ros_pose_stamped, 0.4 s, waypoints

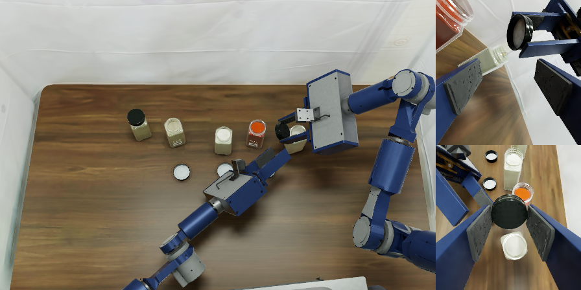R 436 -156 142, 7 59 -81, 100 -7 3, 40. L 390 -129 107, 57 -82 -5, -36 -31 88, 62. Camera 64 37 1205, 32 -3 -95, -10 -99 0
right_pose: {position: {x: 0.4361, y: -0.1558, z: 0.1415}, orientation: {x: -0.692, y: -0.652, z: -0.238, w: 0.200}}
right_gripper: {position: 0.0403}
left_pose: {position: {x: 0.3904, y: -0.1293, z: 0.1070}, orientation: {x: 0.725, y: 0.043, z: 0.360, w: 0.586}}
left_gripper: {position: 0.0623}

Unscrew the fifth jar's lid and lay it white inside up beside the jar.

right_pose: {position: {x: 0.4309, y: -0.1475, z: 0.1430}, orientation: {x: -0.714, y: -0.576, z: -0.298, w: 0.262}}
right_gripper: {position: 0.0000}
left_pose: {position: {x: 0.3853, y: -0.1123, z: 0.1227}, orientation: {x: 0.670, y: 0.132, z: 0.291, w: 0.670}}
left_gripper: {position: 0.0617}
